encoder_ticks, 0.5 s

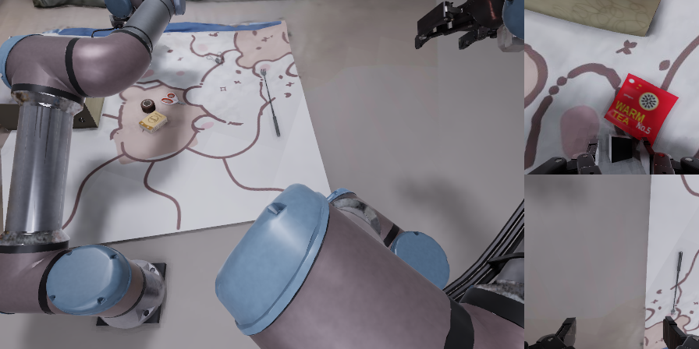R joints 44 -125 110 -94 -69 -41, 379 -366 421, 47 2 -88, 0 100 2, 88. L joints 86 -25 34 -94 -81 64, 862 413 29, -6 16 -98, 93 37 0, 46. Camera -103 20 741, 51 -6 -86, -5 -100 4
2552,621,3303,978,1259,1578,88,3023,1759,2437,978,1132,2775,46

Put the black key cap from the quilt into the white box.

2552,621,3303,978,1259,1578,88,3023,1758,2443,973,1132,2776,46
